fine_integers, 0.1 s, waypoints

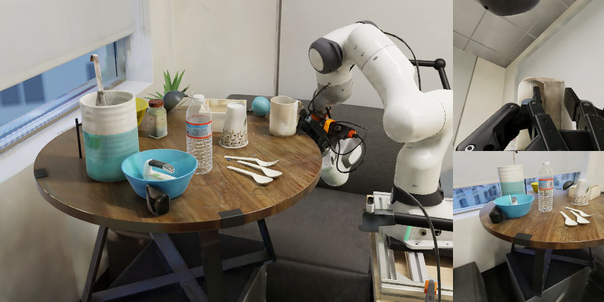R 328 -196 52, 38 42 82, 75 -66 -1, 34. Camera 230 1366 590, 18 -90 -39, -98 -20 0
32832,-19581,5166,-6909,-2971,-22073,3414

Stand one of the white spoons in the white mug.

29609,-23335,8152,-6952,-3110,-22068,3443
